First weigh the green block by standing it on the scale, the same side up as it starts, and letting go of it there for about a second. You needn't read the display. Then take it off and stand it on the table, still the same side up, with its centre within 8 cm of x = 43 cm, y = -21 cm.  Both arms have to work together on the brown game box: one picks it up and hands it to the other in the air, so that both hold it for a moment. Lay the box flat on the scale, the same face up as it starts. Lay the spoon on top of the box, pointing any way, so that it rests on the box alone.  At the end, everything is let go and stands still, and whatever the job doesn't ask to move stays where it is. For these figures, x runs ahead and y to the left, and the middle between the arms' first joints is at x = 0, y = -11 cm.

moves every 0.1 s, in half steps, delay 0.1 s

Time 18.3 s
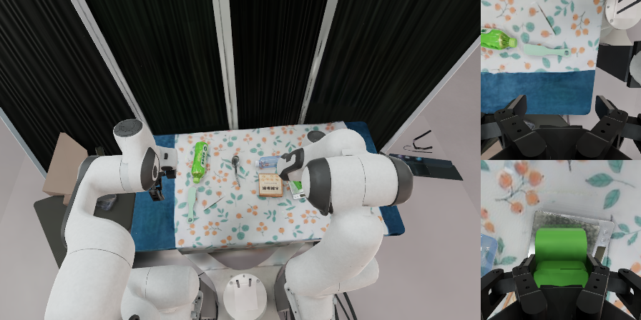C559 R565779395500600500542500409059e561630320 L430715358498600499509499400085e440631241

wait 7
R496476500 L516506505498492496500
R490448499500502500490 L531512510499484490500
R460446503500506500490 L547520515497478486493
R432444503498510500490 L559526520495474482493
R409452506498510498490 L565528524495470482495
R426464503498508498490 L553524522497476486500
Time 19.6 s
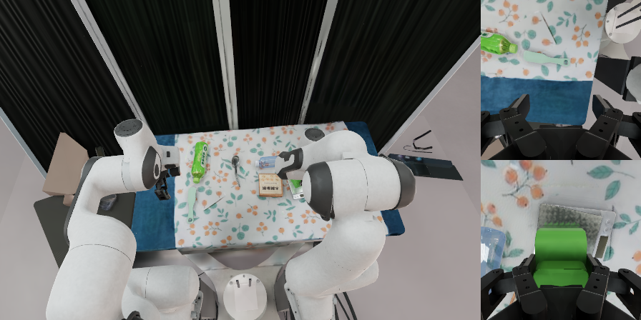C559 R560775396499600500538501408059e560629317 L435717358505600498518497402078e440630242

R426472505498508496490 L551522523497476486500
R427476507498510496490 L555522524497474484500
R419478509498512496490 L560524526497472482500
R435478510498510496490 L551520521497478486500
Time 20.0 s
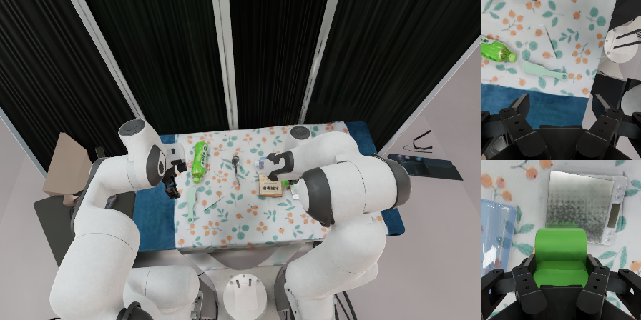C559 R547773396499600501533501406059e557628315 L442720361513599497529493405078e440629246

R431480509498510496490 L551522521497476486491
R427482511498510496490 L555522522497474486491
R417484515498512496490 L561526524495472484494
R433488514496508496490 L551522519497478488500
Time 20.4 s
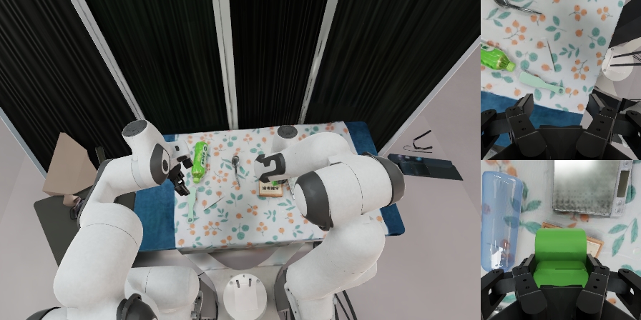C559 R535772397499600501527501404059e555628315 L449723363520598497539489408069e439627250

R431490515496508496490 L551524519497476486500
R427490517496510496490 L555526520497474484500
R417490519498512496490 L559528520495470482500
R433490516498510494490 L549526515497476488500
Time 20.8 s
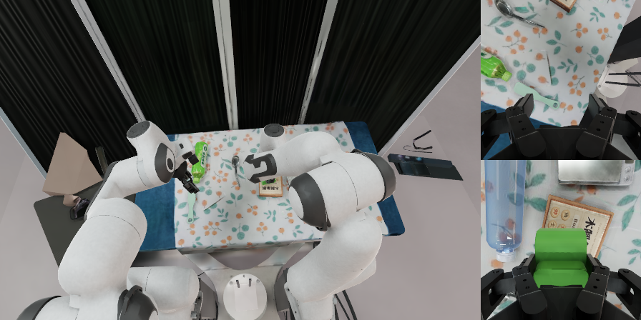C559 R524771398498600500522501402059e552629316 L455725366528596498548485413069e439626253

R429492515498510494490 L551528515497474486491
R425494517498510494490 L557528518497472484491
R419494519498512494490 L561530518495470482494
R433516518498510494490 L571536523493464480500
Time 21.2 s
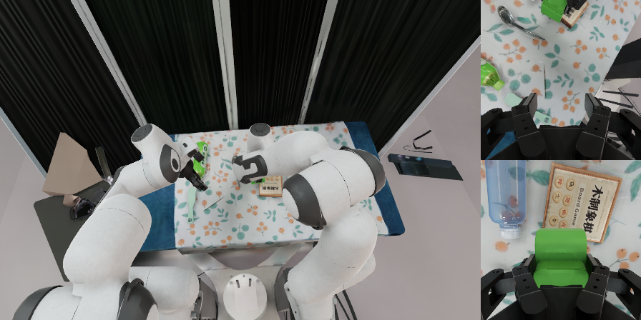C559 R512771398498600500516501401059e548631318 L463728368535593501556479420060e439625257

R449540517498506494490 L580542525493460478500
R475536516498504494490 L563534520495468484500
R491544517 L559536518495470484492
R497544522 L555530518495470484492
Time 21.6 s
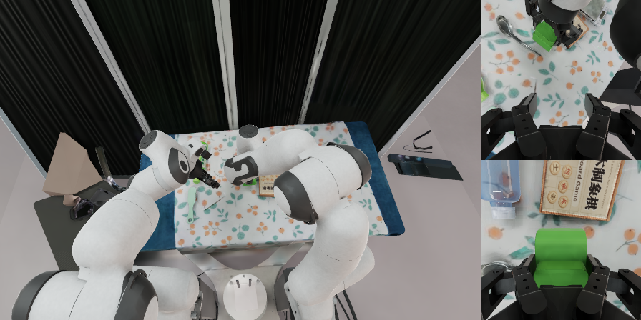C559 R504776398499600498512498401059e544633323 L473732371545589505565471430059e438624261

R499542522 L555528518495470484493
R499526520e492518526 L539524513495478490500e502496526
R499512520504498496490 L524518508496484494500
R497498522506498498490e505504510 L512512505498490498500e503498510
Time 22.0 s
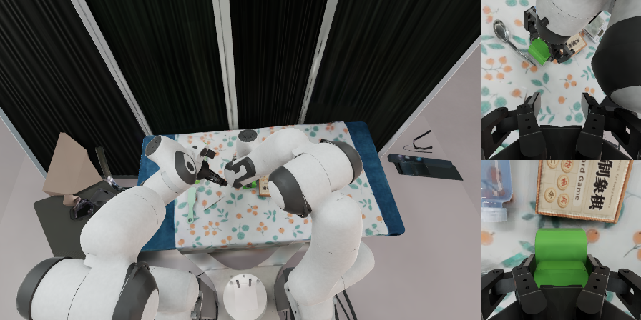C559 R504783398500600497511497401059e542636327 L479735373551586508570464439051e438624265

R497490522506498498490e511502509 L508508505500492500500e502500504
R497488522e517500509 L506506502500494500500e502500502
R499490520e519500509 L506506502e502500502
R499496516 L516510503498490496500
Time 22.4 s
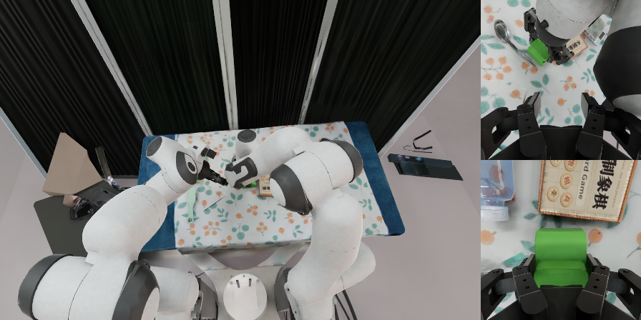C559 R504783399500600498511498401059e543637329 L480735374551586509572464440051e438623266

R501498510e511502509 L514510503498492496500e501498508
R500502504e511502509 L510508501e501500508
Re513504511 L504506500e500500504
R498506500 L510506503500494498500
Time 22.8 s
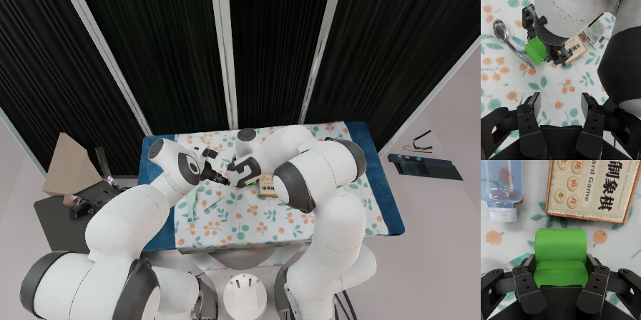C559 R504782401500600500512500401059e545637330 L482736374552585510573462443051e439623267

R498506500e511504511 L510504503e500500506
R498504500e513504511 L508504501e500500504
R498506500 L512506503498496498500
Re511504509 L508504503e502500506
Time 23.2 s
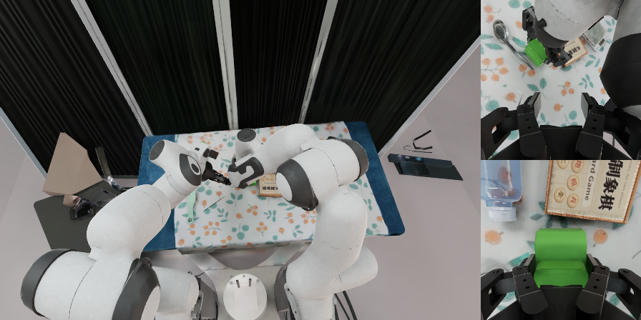C559 R504783401501600500512500401059e547637331 L483737374553584511574461445051e439623268

Re511504509 L506502502e502500506
L510504505500496498500
Re511504509 L508502505e500500506
Re513504509 L508502505e500500506
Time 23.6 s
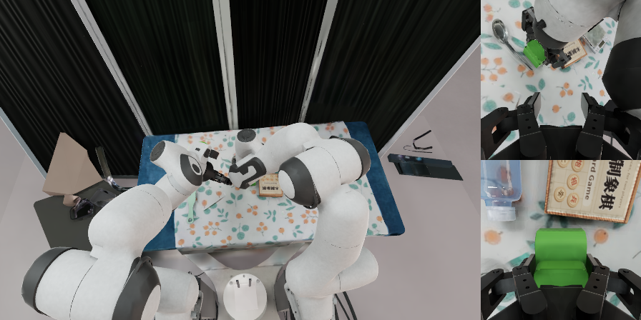C559 R504783401500600500511500401059e548638332 L484737375553584512575460446051e439623268

R500504500 L510504505500496498500
R502504498e511504509 L508502505e502500506
R502504500e513504509 L506502502e502500506
R500504498 L508502503500498498500
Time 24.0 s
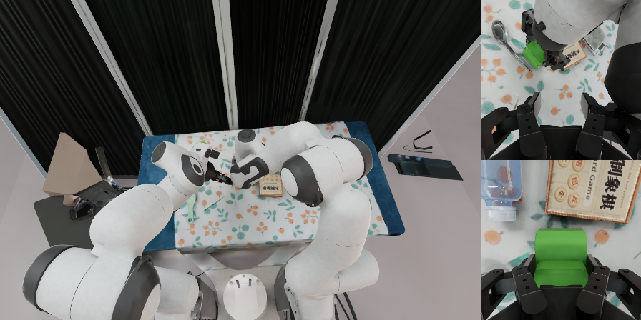C559 R504783401500600500512500401059e550638333 L485738375554583513575460448051e439623269

Re514504507 L508502503e502500506
R502502500 L512504505498496496500
Re512504507 L510504505e501500510
Re514504507 L508502505e501500508
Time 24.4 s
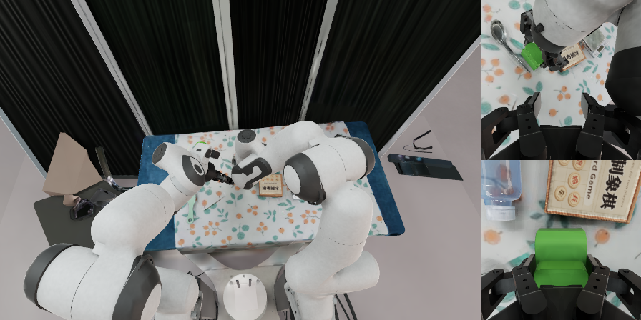C559 R504784401500600500512500401059e552639334 L486738375555583513575458449051e439623269

R502502498 L510504507500496498500
R502502498 L510502507
R502502498 L508500507
L506500504
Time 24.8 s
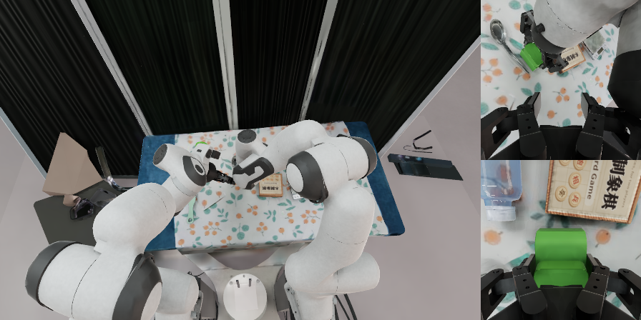C559 R504784401500600500512500401059e553639335 L486739375555582514576457451051e439623270

L504498504
L504498504
L504498504
L504498504
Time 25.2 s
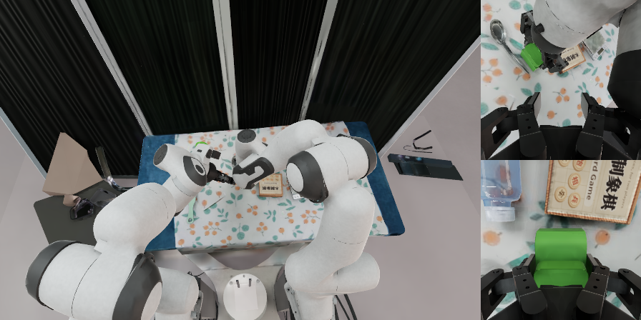C559 R504784401500600500512500401059e553639335 L487739376555582514576457451051e439623270

L504498504
L504498502
L504498502
L504498502
L504498502
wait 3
R498500498500500500526
R498500498500500500526
R498500498500500500526
